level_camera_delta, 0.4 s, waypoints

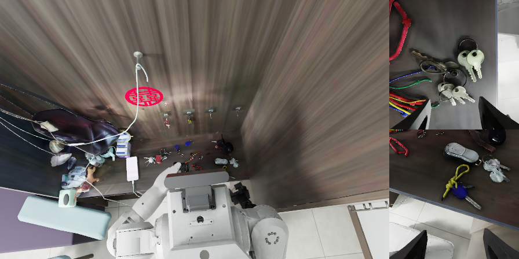R 221 1420 196, -30 66 68, 92 0 40, 59. L -82 1472 283, 9 100 -2, -4 -1 -100, 51. Camera 1520, -1 93 38, 100 1 0

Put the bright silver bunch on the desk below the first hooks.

R500500500500500500501 L345482574501489494512
